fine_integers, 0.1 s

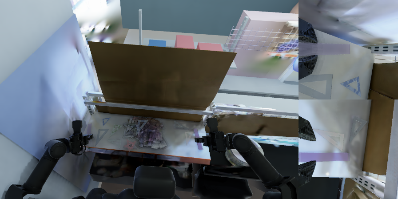R 437 -302 104, 49 9 -86, 17 -98 0, 42. L 420 468 22, 61 14 -78, 23 -97 0, 27. Camera -62 17 1029, 65 4 -76, 10 -100 3
43706,-30186,10427,-29777,-2593,-8028,4219,42003,46785,2190,-28720,-3271,-10150,2690

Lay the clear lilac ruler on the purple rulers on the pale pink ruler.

43704,-30199,10415,-29773,-2598,-8033,4256,42433,46838,4627,-28605,-3245,-10418,1767
